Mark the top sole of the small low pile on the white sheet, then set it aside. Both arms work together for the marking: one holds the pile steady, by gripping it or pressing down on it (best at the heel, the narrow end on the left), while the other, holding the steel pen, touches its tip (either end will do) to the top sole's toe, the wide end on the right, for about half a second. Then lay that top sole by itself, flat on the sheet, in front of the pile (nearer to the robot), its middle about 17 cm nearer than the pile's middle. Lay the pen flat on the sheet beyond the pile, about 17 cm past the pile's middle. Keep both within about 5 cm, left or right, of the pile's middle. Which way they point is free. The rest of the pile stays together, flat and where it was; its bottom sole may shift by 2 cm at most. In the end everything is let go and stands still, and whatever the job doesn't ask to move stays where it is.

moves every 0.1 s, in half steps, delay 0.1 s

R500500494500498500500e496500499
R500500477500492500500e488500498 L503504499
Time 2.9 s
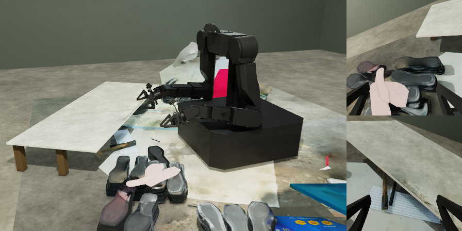C520 R448658724413539470458473587099e553650783 L487651615411534469480532592099e606649635

R500504447501482503500e474500497 L502504501
R501506415504472506500e456498497
R502508396506466507500e438496494
R512512381508458507500e428492493
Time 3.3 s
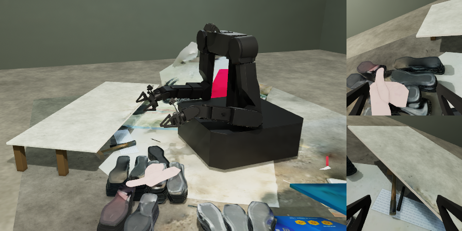C520 R450658711417537458447471580099e548649782 L487651615411534469480532592099e606649635

R522522370511452506500e421488490
R534532366514446507500e413484487
R546540370516442508500e407478485
R558554383521440508500e403472486
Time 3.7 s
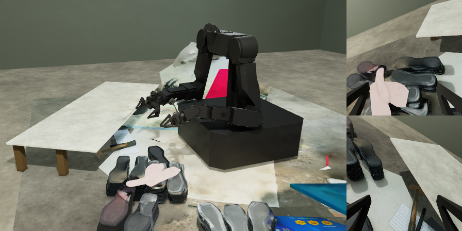C520 R456661684435535433424464554099e533647780 L487651615411534469480532592099e606649635

R566570403527440508500e401464485
R570586426531440507500e401458485
R567600456533440508500e402452483
R559612490538442507500e406446485
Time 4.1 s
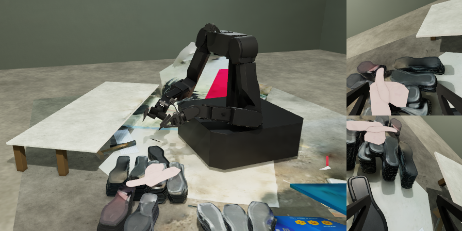C520 R470671665463542417412455517099e516642777 L487651615411534469480532592099e606649635

R543622528545446506500e409440486
R527624561547450505500e416436486
R503620591549456505500e420434486
R483612617552462504500e428432488
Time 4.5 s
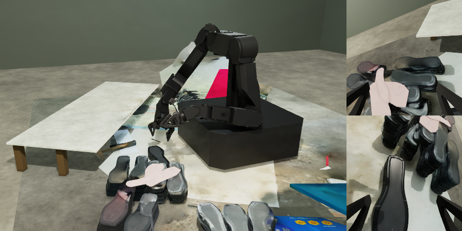C520 R484694668499564423418456464099e497629773 L487651615411534469480532592099e606649635

R464600640552468504500e436432489
R446582653550474503500e443434492
R434566661549480505500e449436494
R426546660547486505500e457440495
